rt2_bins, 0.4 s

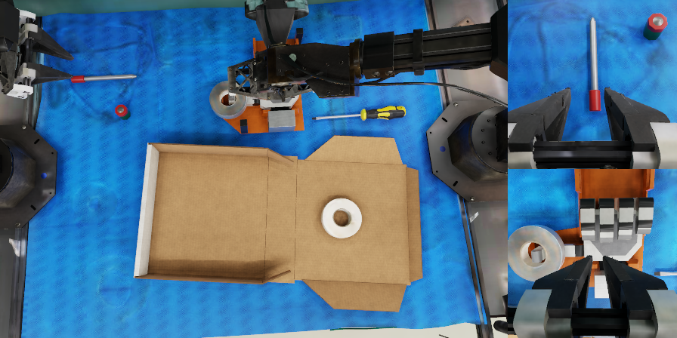R 127 -56 95, 31 -1 -95, -1 -100 0, 9. L 206 340 58, 3 -70 -72, -100 1 -5, 29. Camera -170 -7 771, 20 -1 -98, -6 -100 0

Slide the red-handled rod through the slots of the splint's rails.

0 128 128 128 128 128 128 215 128 128 128 129 128 129 138
